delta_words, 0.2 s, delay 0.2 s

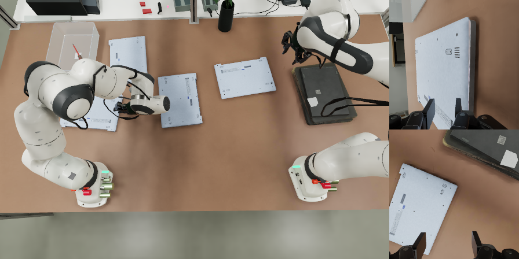R 408 880 616, 0 100 0, 55 0 -84, 62. L -433 1171 489, -84 53 10, 53 85 -3, 31. Camera 1221, -1 95 31, 100 1 0

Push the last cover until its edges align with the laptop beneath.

R tipaway 0 close 1 L right 36 up 52 near 14 tipaway 2 ccw 2 tipright 6 close 1
